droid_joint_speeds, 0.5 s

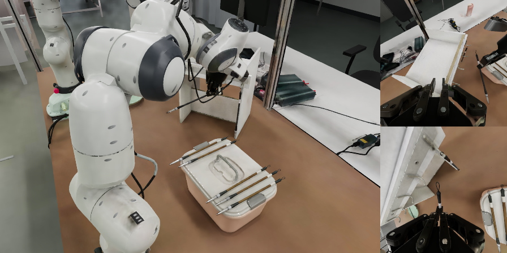R joints 20 7 12 -114 26 131 25, 498 -127 303, 1 41 -91, -12 -90 -41, 6. L joints -16 3 -32 -105 25 132 -27, 519 75 434, 51 -14 -85, -49 -86 -16, 23. Camera -12 -938 878, 36 70 -62, 89 -46 -1

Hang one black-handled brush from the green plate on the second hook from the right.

[0.01, -0.07, 0.02, -0.20, 0.19, 0.35, -0.58, 1.00, 0.12, 0.27, 0.05, 0.16, -0.12, 0.13, 0.28, 0.74]
